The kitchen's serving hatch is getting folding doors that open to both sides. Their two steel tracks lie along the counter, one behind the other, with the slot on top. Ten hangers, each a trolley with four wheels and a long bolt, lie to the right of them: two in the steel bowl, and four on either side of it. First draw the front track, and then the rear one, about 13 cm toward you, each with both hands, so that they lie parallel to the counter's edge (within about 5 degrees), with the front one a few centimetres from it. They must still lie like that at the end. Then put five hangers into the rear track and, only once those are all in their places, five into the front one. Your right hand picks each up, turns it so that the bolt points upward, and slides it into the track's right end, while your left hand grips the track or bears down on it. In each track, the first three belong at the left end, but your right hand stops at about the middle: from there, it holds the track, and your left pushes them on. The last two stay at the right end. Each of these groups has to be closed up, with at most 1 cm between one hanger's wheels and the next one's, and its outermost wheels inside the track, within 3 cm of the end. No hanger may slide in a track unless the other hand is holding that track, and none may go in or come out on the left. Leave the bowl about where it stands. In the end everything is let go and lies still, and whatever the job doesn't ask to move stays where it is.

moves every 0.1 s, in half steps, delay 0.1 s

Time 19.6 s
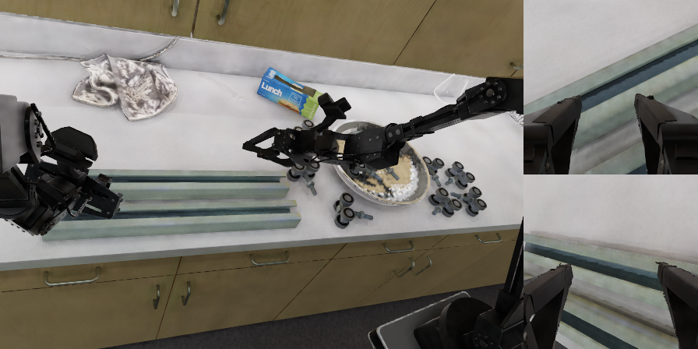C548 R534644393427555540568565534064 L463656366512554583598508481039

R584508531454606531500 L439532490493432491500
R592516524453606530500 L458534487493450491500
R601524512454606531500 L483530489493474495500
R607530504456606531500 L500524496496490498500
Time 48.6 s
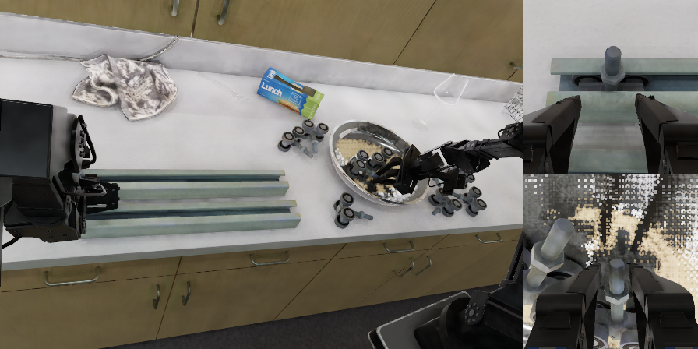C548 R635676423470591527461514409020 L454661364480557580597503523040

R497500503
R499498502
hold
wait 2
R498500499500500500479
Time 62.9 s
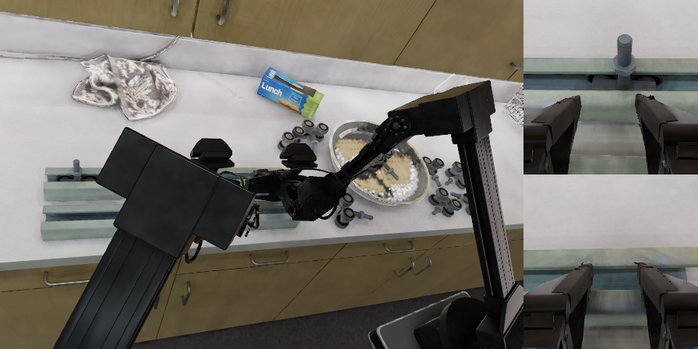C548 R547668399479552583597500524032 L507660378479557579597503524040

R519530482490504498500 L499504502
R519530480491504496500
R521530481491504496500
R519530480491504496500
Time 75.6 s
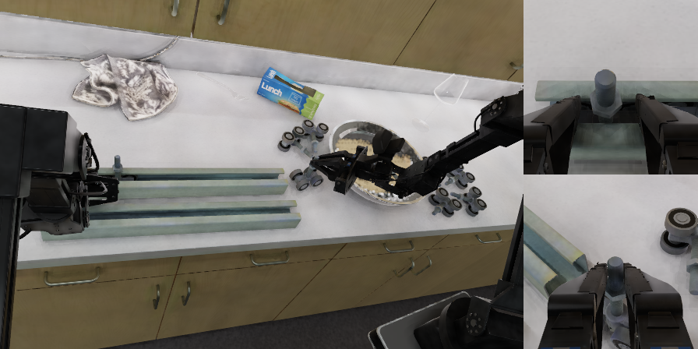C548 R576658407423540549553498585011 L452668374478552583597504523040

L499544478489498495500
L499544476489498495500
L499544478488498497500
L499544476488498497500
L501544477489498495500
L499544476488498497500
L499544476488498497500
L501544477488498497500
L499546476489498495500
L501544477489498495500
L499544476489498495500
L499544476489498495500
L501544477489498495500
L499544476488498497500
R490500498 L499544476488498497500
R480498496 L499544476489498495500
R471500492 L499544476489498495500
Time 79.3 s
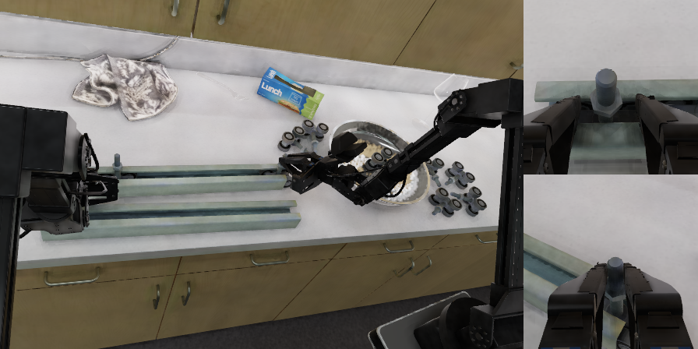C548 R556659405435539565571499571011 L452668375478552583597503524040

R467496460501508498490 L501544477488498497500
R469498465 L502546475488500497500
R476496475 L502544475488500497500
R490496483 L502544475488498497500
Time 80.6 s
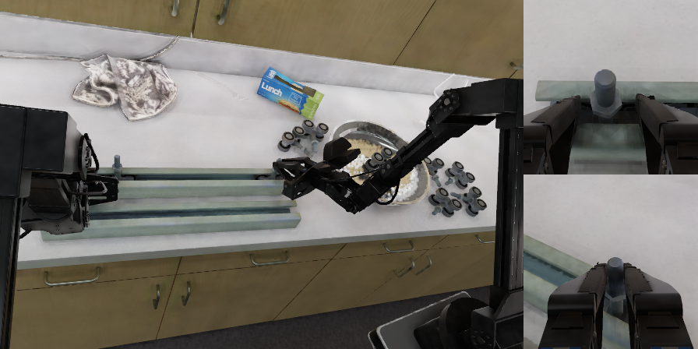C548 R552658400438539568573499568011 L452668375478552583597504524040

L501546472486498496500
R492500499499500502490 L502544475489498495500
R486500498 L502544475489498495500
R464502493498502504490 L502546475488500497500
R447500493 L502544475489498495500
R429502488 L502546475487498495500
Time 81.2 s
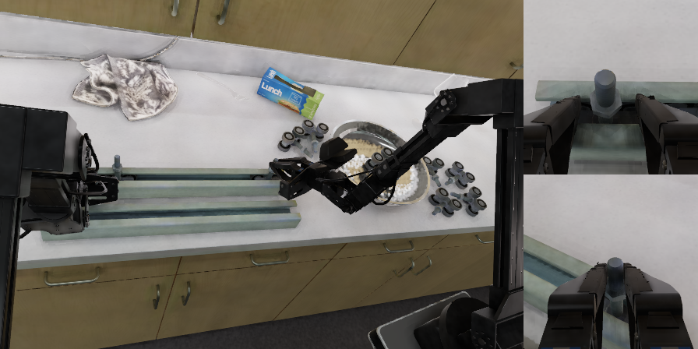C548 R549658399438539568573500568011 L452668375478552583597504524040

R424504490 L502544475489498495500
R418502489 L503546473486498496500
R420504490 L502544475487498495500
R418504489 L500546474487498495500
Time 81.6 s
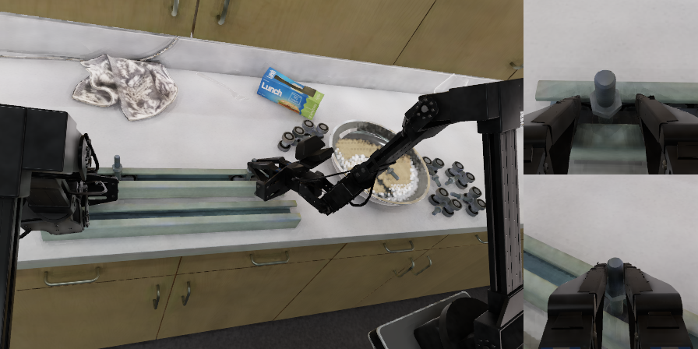C548 R535658396437540567573500568011 L452668375478552583597504524040

R418504489 L502544475488498497500
R415504490 L502544475489498495500
R415504490 L505546474487498495500
R413504489 L502544475488498497500
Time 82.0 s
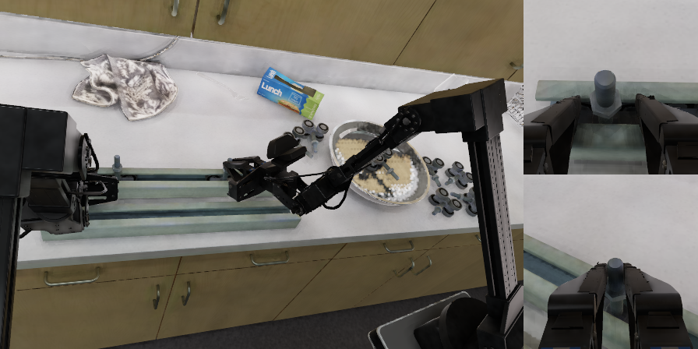C548 R521658392437540567573500568011 L452668375478552583597504524040

R413504489 L502544475489498495500
R421504493 L502544475488500497500
R429504494 L502544475488500497500
R447506497 L503546473487498495500
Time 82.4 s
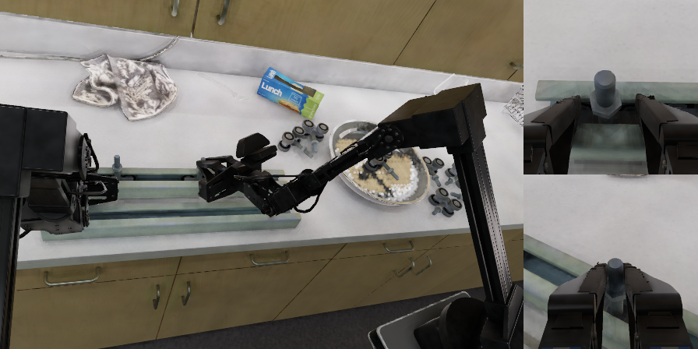C548 R507658389437540567573500568011 L452668375478552583597504524040

R459506500501502498490 L500544474489498495500
R472506504 L503544473488498497500
R482506506 L502544475489498495500
R491506507502502501523 L501542477489498495500
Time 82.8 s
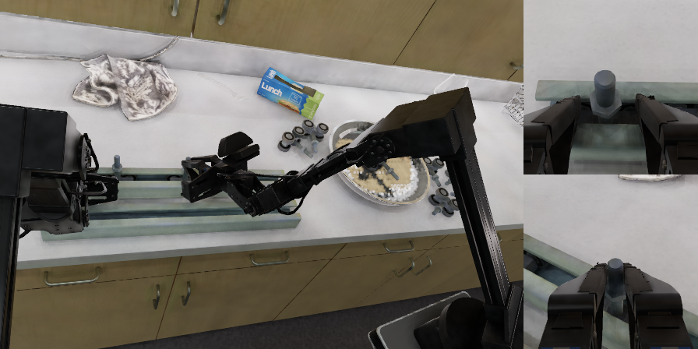C548 R500658387438540567573500568011 L452668375478552583597504524040

R495506507502502501523 L504544476488500497500
R497506507500502500518 L504544476489498495500
R502510510 L502542475488498497500
R502510510 L502542475489498495500
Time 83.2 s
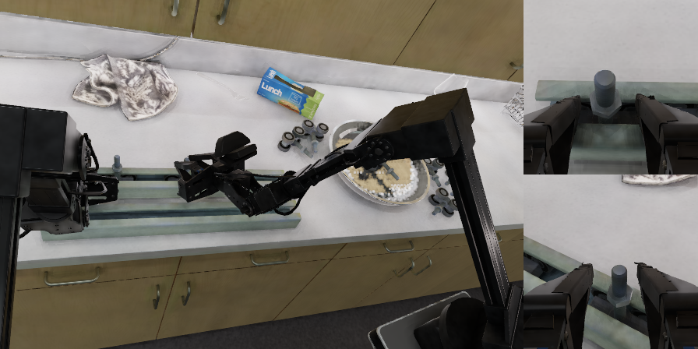C548 R499657387437539567573500568032 L452668375478552583597504524040

R506512507 L502544475489498495500
R508514506 L502544475489498495500
R508508501 L502544475489498495500
R509504499 L502542475489498495500
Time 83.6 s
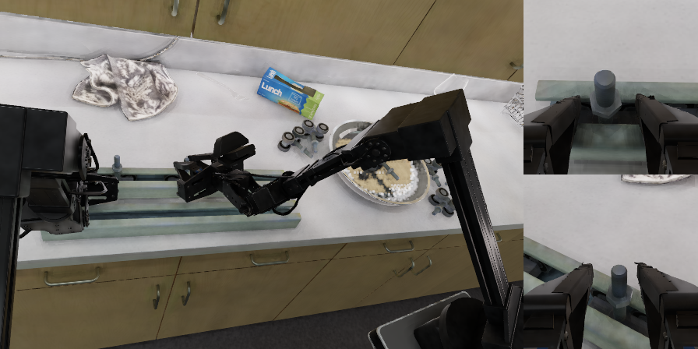C548 R499658388438539567573500568032 L452668375478552583597504524040

R520496489 L504538476489498495500
R533492477 L502534475489498495500
R561488480497510497500 L502518475487498495500
R578478494496518498500 L504502476487498495500
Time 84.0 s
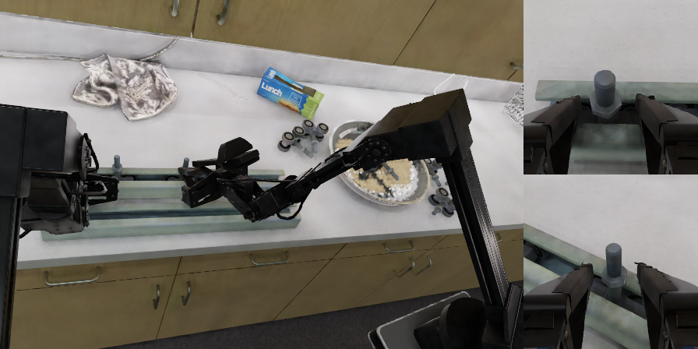C548 R503660385439541568574499567032 L452668375478552582597504524040

R611484519493534497500 L500482474491498496500
R637494540489544495500 L502464479494500498500
R649496552485550494500 L509456473
R654502552483550493500 L519450471
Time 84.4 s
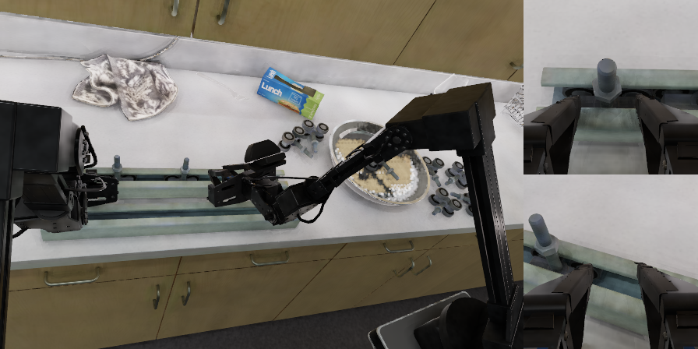C548 R522660389454547576586500552032 L452665371479557579597503524040

R638506543485546494500 L553460483
R622512534487540495500 L584474496
R579520518491526496500 L621486516
R546526509494516498500 L635494529
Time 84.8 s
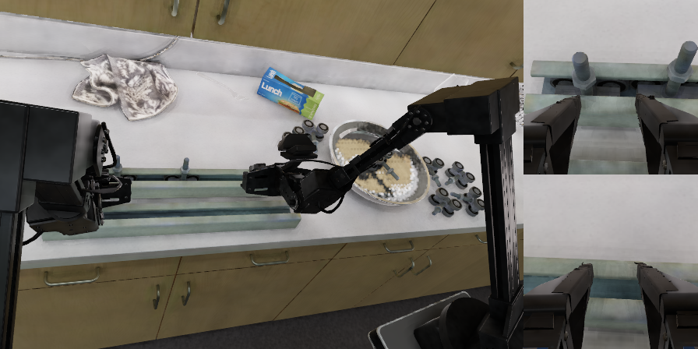C548 R544663397477555580596500527032 L461660368478557579597503524040

R520538498496506498500 L640496539
R509548493 L638500543
R503542493 L636510538
R502536494 L637512536
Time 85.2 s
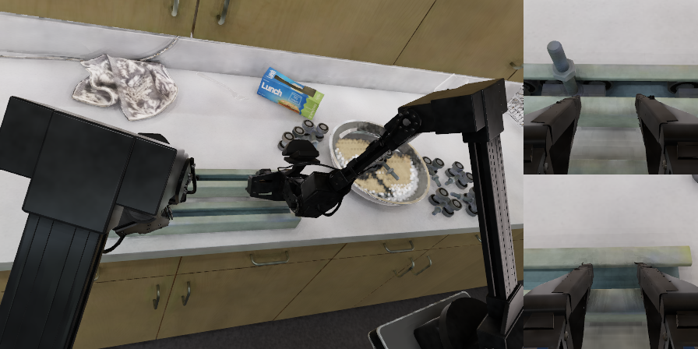C548 R548668398481556580597500523032 L485659373479557580597504523040

R503528493 L613512530
R505526487 L593508526
R509528484494500500500 L553506518
R507528483492500499500 L525504513
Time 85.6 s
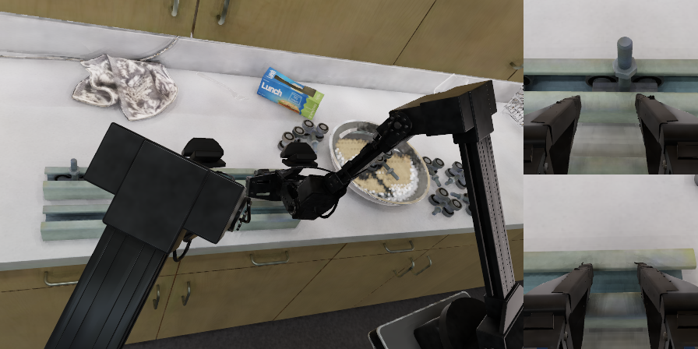C548 R548669399481553582597500523032 L504660377479557579597504523040

R509528484492500499500 L507504509
R509528484493500497500 L504502506
R510528482493500497500 L504502506
R508526482492500499500 L504502506
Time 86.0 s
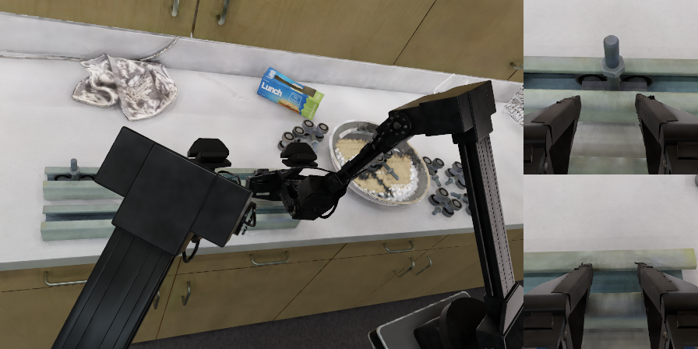C548 R548669399480553582597500523033 L505661378478557579597503525040

R508528482490500498500 L504504506
R510528482491500496500 L504500506
R510528482490502498500
R510528481491500496500
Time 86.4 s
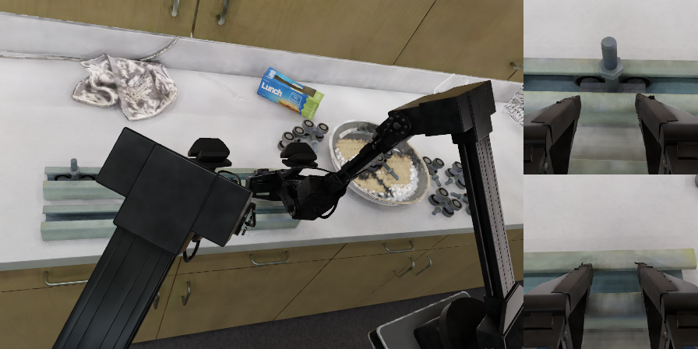C548 R548669399480553583597500523033 L506661379478557579597503524040

R510528482491500496500
R510528482490500498500
R510528482490500498500 L501502509
R510526482492500499500 L498506514
R509528480491500496500 L492512529
R509528480491500496500 L486514539
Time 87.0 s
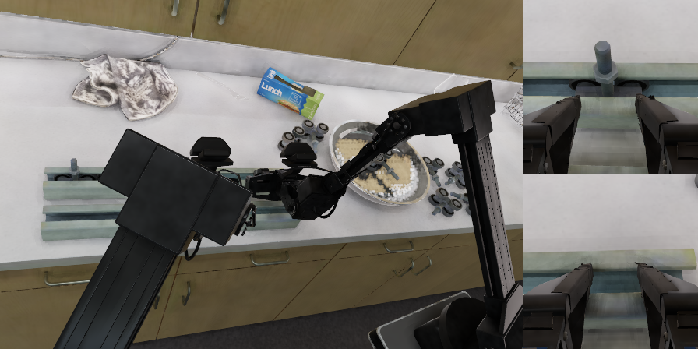C548 R547669400481553583597500523033 L507661380479557580597504523040

R510528482490500498500 L477514540
R510526482492500499500 L468514534
R510528481490500498500 L463508517
R509528480490500498500 L459504504
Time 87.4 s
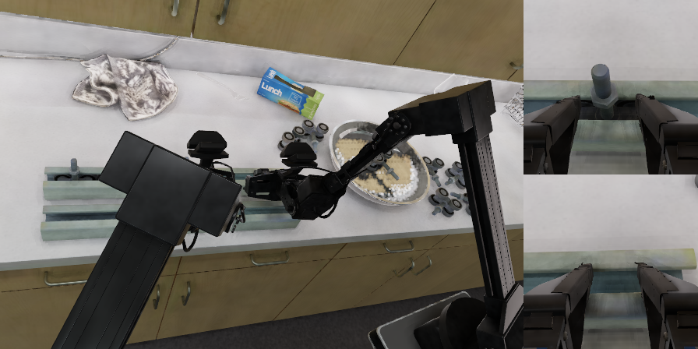C548 R547669400481553583597500523033 L504664386479557580597504523040

R510528482492500499500 L444502494
R508528482492500499500 L429506483
R510528481491500496500 L419500481
R510528481491500496500 L407492483
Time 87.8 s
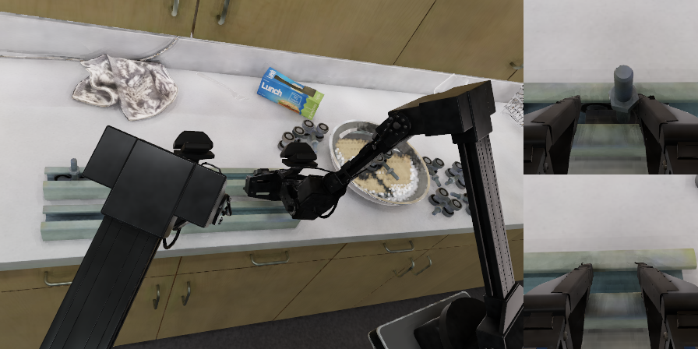C548 R547669400480553583597500523033 L498666385480557580598503522040

R509528480491500496500 L417490485
R509526480491500496500 L432484491
R512526481491500496500 L453482493
R510526481490500498500 L466482494
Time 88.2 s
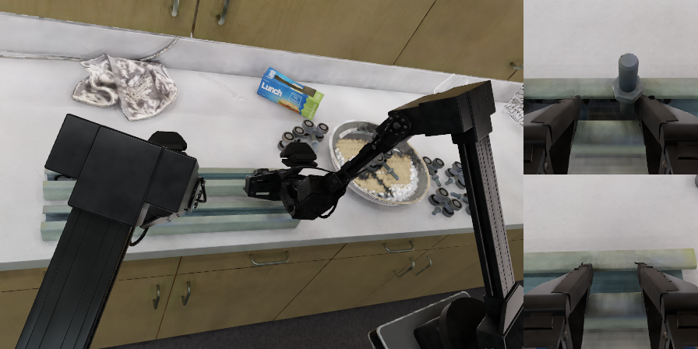C548 R547669400480553583597500523033 L488667383480558579597504522040

R510526481490500498500 L476482496
R509528480490500498500 L479484498
R510520482492500499500 L490480498501494498500
R510516481490500498500 L500478494501494498500
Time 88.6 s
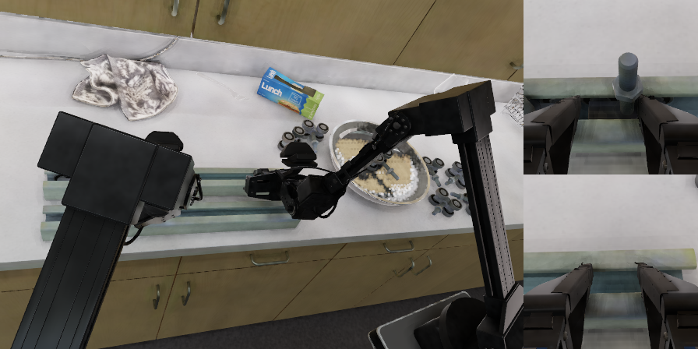C548 R547669400480553583597500523033 L487667382480558579598504521040

R510494481492500499500 L510472481501494498500
R509474480493500497500 L520466469
R512452488497494492500 L503466458
R512432498500488489500 L485466453
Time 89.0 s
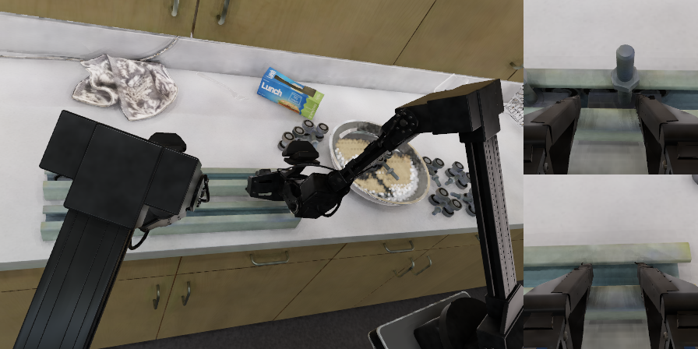C548 R549667398481556581597499524033 L488665379478558579597504524040

R525418519512466472500 L464474463
R544416534519448456500 L448482474
R571420547528434440532 L459486485
R585422551534426430532 L472490488
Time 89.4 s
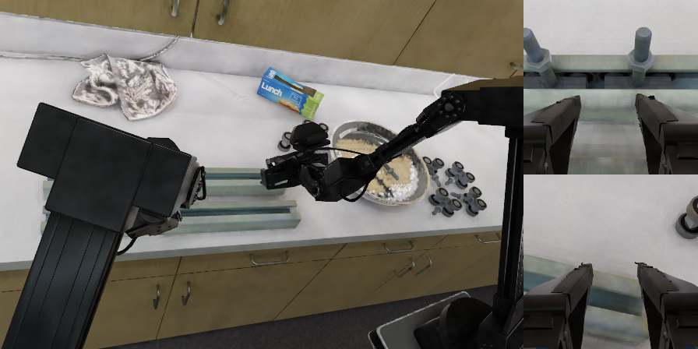C548 R553655402473554580586477545039 L485662373479558579597504523040

R598432550537426422520 L485488494
R607442545536428420500 L491488496
R616454540536432415500 L493488495
R621462538537432413500 L493486497
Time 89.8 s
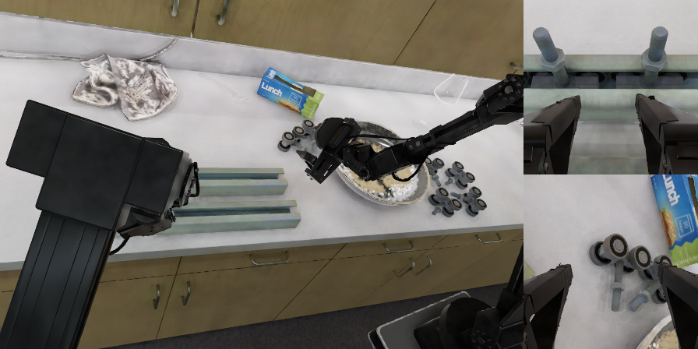C548 R571644412464552577537432563064 L483662373479558579597504523040

R629472535535434413500 L494490498
R634478533535436413500 L494496498
R639490526532436409500 L494500498
R641498521528436408500 L494500500
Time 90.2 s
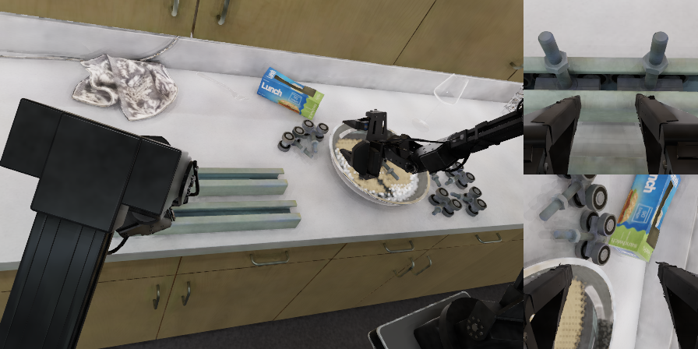C548 R594641418462556574469417547064 L483661373479557579597503524040

R642510512522434407500
R644524504517434407500
R640542496513432408500
R638552491508430408500
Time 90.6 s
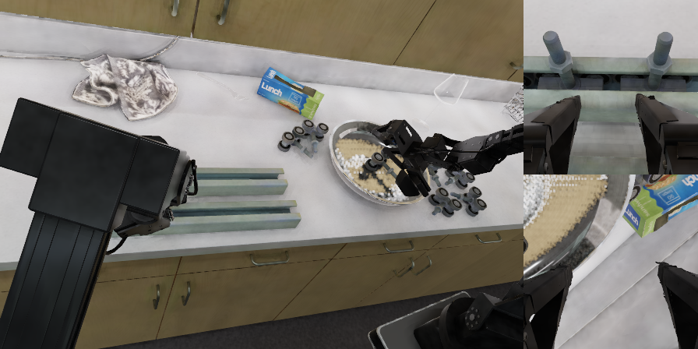C548 R619642421468565569415448510064 L482661372478558579597503524040

R629560487503426410500
R625562486502426412500
R607562484499430421500
R589560483496436433500
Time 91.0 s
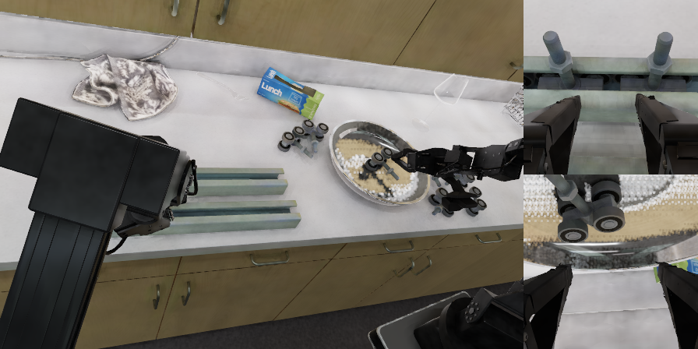C548 R641651420479577560406500466064 L482661372478558579597503524040

R559540490495456455500
R535526495496472472500
R516514498499488487500
R506506500500494494500
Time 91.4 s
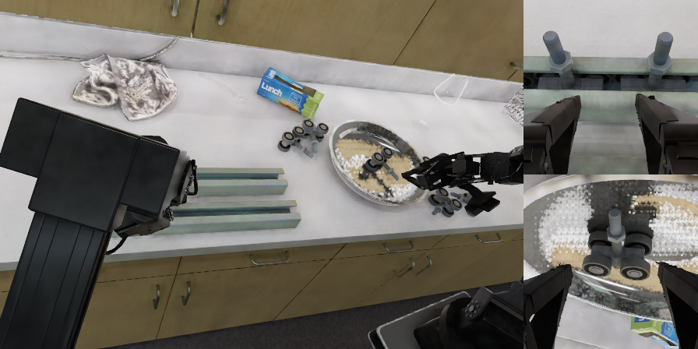C548 R650657418485583554420521444064 L482661372478558579597503524040

R504504500
R504502500
R504500500
hold
R504502500
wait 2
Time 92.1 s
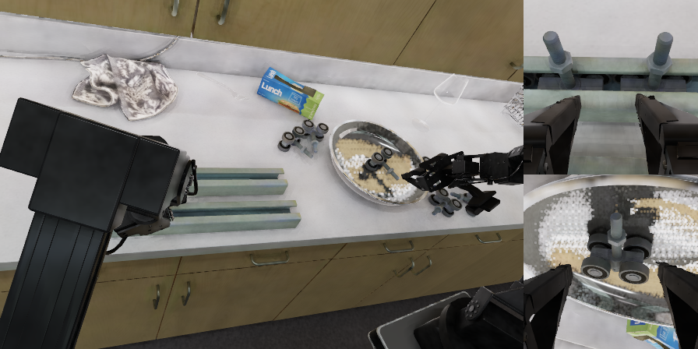C548 R651658418485583554421523443064 L482661372478557579597503524040

hold
hold
hold
R498512506500500500465
R495524511498500499465
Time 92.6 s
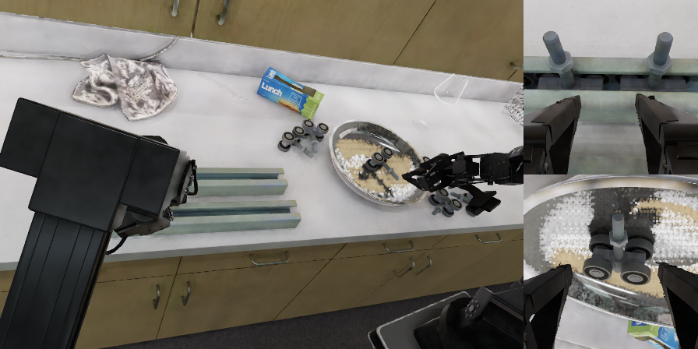C548 R651658418485583554421523443058 L482661372478557579597503524040

R494544519498500499478
R490554528
R484558532
R482554532
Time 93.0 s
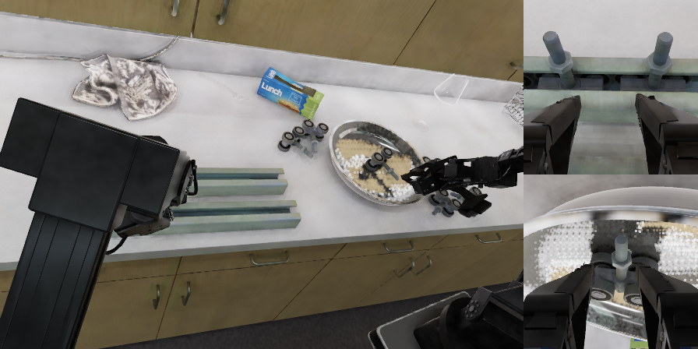C548 R652666421486584553421523443030 L482661372478557579597503524040

R483542530
R485536524
R489520517
R491508511
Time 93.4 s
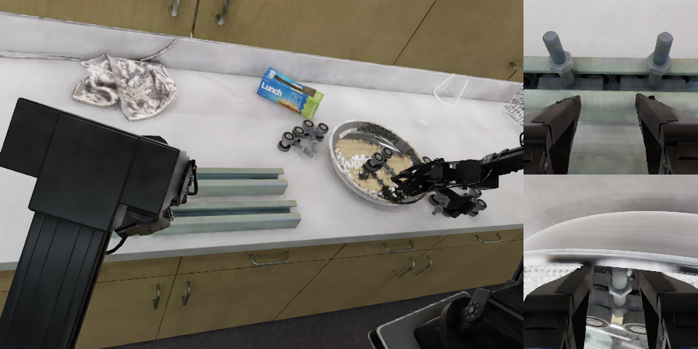C548 R650673426486584553421523443030 L482661372478557579597503524040

R492500508
R491498505
R490500502
R492498503
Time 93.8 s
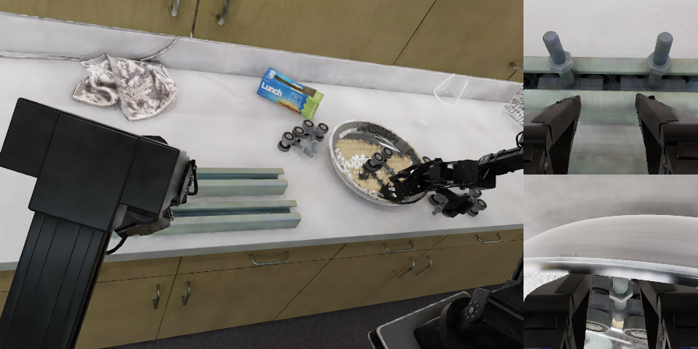C548 R650674426486584553421523443030 L482661372478557579597503524040

R493498501
R497498501
hold
hold
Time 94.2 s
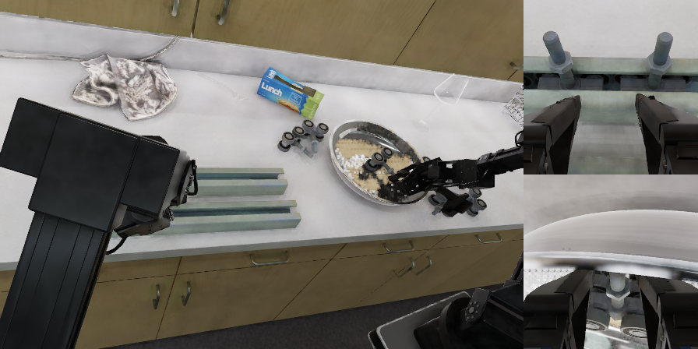C548 R649674427486584553421523443030 L482661372478557579597503524040

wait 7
R498500499500502500469
R500500500500502500469
R498500499500500500483
R498500499499500502489
